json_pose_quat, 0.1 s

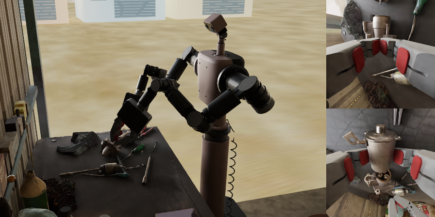R 512 -94 26, 36 19 -91, -70 70 -12, 44. L 583 60 90, 44 -39 -81, -61 53 -59, 11. Base. Camera 748 1660 856, -24 -91 -34, -97 25 0
{"right": {"position": [0.512, -0.094, 0.026], "rotation": [0.207, -0.385, 0.899, 0.019], "gripper": 0.044}, "left": {"position": [0.583, 0.060, 0.090], "rotation": [0.125, -0.391, 0.867, -0.283], "gripper": 0.011}, "base": [0.000, 0.000, 0.000]}

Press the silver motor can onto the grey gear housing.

{"right": {"position": [0.506, -0.088, 0.026], "rotation": [0.213, -0.369, 0.905, 0.004], "gripper": 0.043}, "left": {"position": [0.567, 0.042, 0.090], "rotation": [0.113, -0.361, 0.882, -0.282]}}
